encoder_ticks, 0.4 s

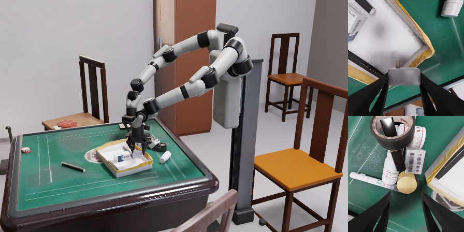R joints -67 25 -82 -65 -13 -9 -58, 502 -105 83, 2 3 -100, 72 70 3, 50. L joints -62 26 -67 -52 -21 -18 -66, 542 203 97, 0 1 -100, -82 58 0, 49. Camera 890 1712 840, -31 -89 -34, -94 33 0
1285,2334,1111,1309,1899,1944,1385,50,1343,2345,1284,1453,1807,1849,1302,49

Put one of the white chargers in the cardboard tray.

1286,2335,1113,1313,1898,1938,1385,52,1346,2317,1294,1464,1816,1894,1290,38
